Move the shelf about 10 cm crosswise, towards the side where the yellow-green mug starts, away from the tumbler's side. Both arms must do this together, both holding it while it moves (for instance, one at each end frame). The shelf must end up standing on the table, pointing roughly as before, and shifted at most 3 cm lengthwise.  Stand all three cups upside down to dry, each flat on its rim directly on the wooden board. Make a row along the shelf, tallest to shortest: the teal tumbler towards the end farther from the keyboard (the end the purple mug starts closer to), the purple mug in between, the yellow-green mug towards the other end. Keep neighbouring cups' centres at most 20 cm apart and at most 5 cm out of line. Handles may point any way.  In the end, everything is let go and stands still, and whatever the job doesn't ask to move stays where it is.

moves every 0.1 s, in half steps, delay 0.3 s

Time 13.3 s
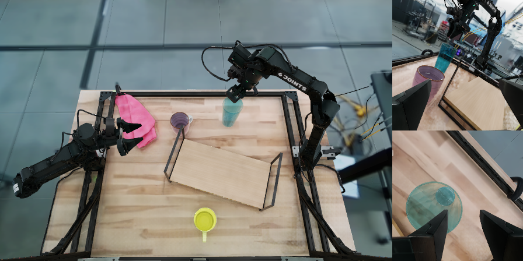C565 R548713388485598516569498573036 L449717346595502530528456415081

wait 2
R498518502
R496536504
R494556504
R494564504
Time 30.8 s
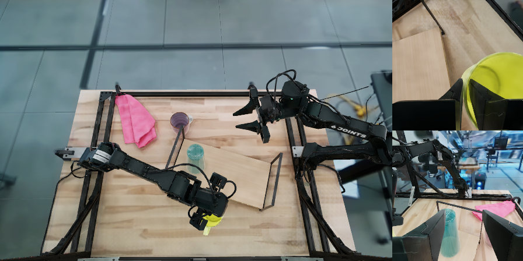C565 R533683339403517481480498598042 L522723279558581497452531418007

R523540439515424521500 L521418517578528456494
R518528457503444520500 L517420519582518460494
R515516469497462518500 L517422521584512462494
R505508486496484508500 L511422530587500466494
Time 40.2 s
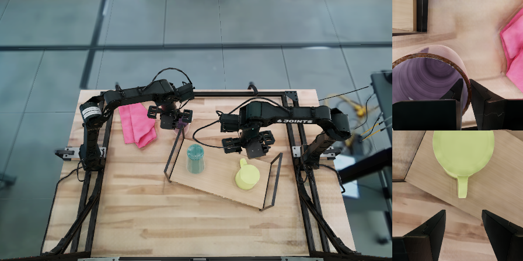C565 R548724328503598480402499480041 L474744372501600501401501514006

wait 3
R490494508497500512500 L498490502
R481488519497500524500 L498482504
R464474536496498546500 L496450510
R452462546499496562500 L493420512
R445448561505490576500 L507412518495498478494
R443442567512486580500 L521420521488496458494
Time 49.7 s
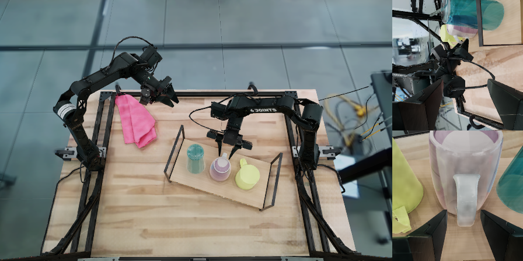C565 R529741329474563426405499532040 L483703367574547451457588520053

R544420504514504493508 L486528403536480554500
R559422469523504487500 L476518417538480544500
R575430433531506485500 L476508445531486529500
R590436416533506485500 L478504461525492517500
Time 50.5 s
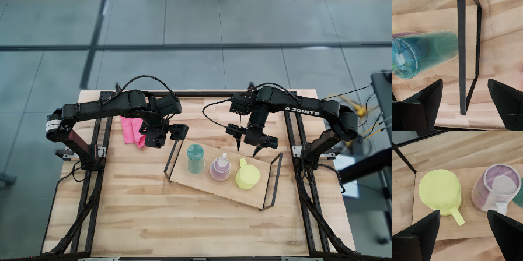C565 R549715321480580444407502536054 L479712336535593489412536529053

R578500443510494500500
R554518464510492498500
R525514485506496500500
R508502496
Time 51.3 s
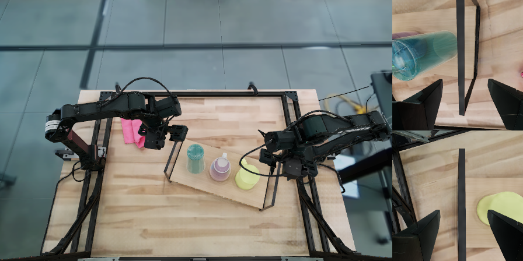C565 R574712300486589456404499529054 L479712336534593490411536529053

R495518486 L512520497
R493532480500500500486 L516532497500500502486
R491538478500502500486 L516538495500500500486
R493534482500502500491 L514536497500500500491
R495526486 L512528497
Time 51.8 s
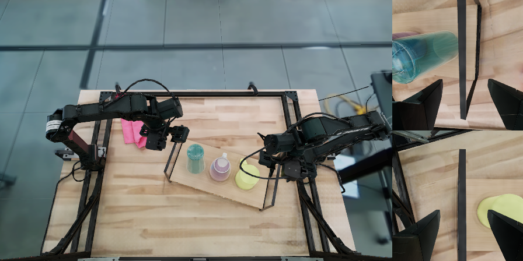C565 R573714298485588456404498528052 L480715336534593490411536529051

R498518492 L508516498
R498510496 L504512498
R500504498500500500460 L502506500500500500460
R500502500500500500460 L500504500500500500460
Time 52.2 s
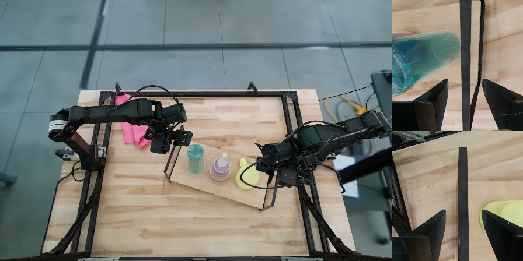C565 R572721295485588456404498529041 L483721335534593490411535530040

R500500500500500500473 L500500500500500500473
R500500500500500500492 L500500500500500500490
R500500500500500500491 L502500500500500500490
R500500500500500500491 L500500500500500500490
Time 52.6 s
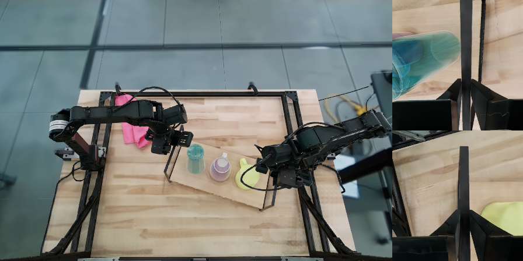C565 R572721295485588456404499529010 L483722335534594490411535529010

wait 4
R500496500 L500498500
R498492498 L500492498
R495484486 L495482488
R493478476 L493476478
R488478464 L490478464
R486482457 L488482456
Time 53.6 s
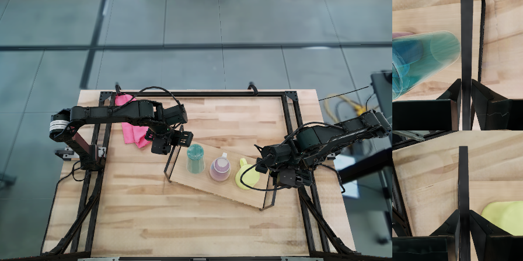C565 R572721295486589457405499530010 L483722335533594490411535529010

R484486453 L486488453
R484488451 L486490453
R484496451 L486494453
R484498451 L486498453
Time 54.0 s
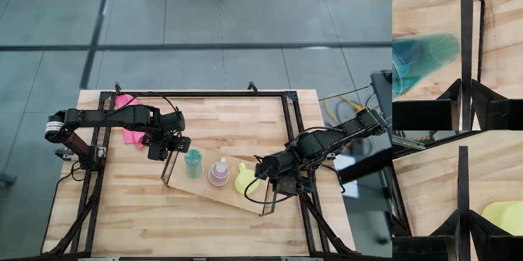C565 R570718288486589457404499529010 L480719328533594490411534529010

R484502453 L486504453
R484506455 L486508455
R488512462 L490514464
R491514472 L495514472
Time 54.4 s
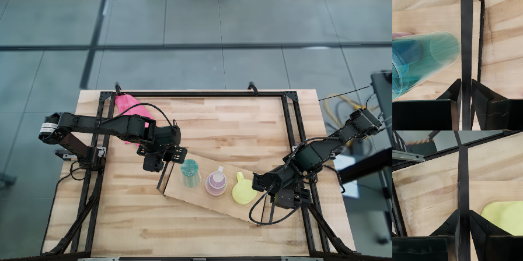C565 R567718278486589458404499530010 L477719318533594490411534529010

R495512484 L497510486
R498506492 L498508496
L500504498
hold
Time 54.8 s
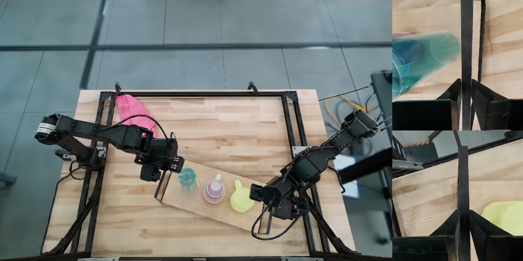C565 R565721272485589457405499530010 L476722312534594491411535529010

hold
hold
R500502500498500500525 L498502498500500502524
R500502500498500500525 L500502500500500500524
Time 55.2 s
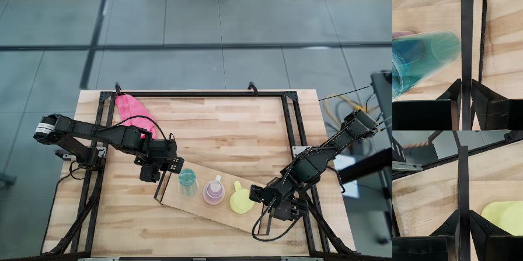C565 R565722271485589457405498530010 L476722312535593490411536529010

R500502500498500500520 L500500498500500500520
hold
hold
hold
hold
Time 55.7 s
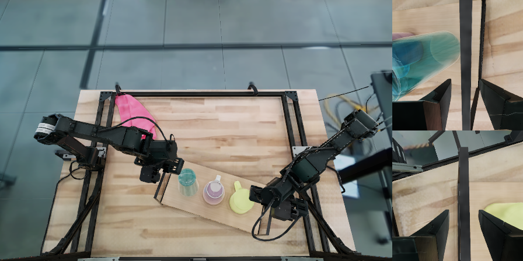C565 R565722271485588456404498530034 L476722311534593490411535530033

R500494502 L498496502
R502490504 L496492502
R504478510 L492476502
R505468516 L488464503
R507450524500500500526 L482446505500502500526
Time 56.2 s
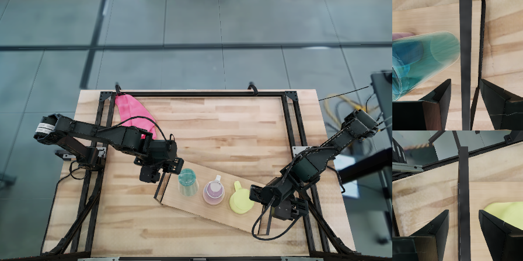C565 R565721271485588456405499530034 L475722311534594490411535530033

R509440530502500500526 L476436507500502500526
R509444528500500500516 L480442507500500500516
R507458522 L484456505
R502478510 L492478502
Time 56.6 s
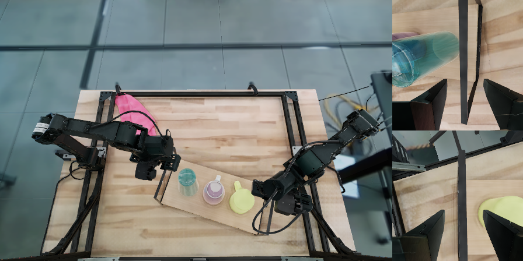C565 R566714275485588456405499530051 L472714312534594490411535530050

R500492502 L498492500
hold
hold
hold
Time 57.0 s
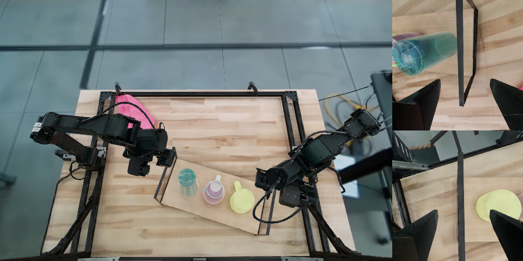C565 R567707278485588456405499530059 L470706313534594490411535530059

hold
hold
hold
hold
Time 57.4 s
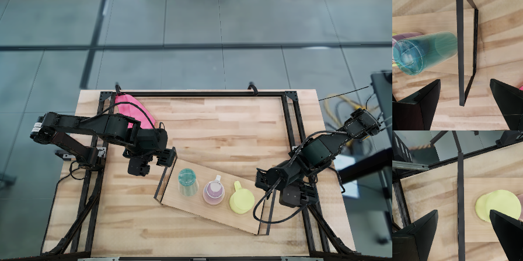C565 R567706278485588456405499530059 L470706313534594490411535530059

hold
hold
hold
hold
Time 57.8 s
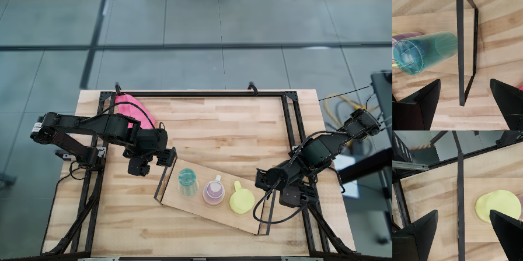C565 R567706278485588456405499530059 L470706313534594490411535530059

hold
hold
hold
hold
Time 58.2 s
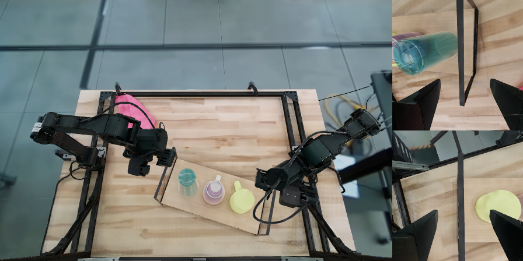C565 R567707278485588456405499530059 L470706313534594490411535530059

done
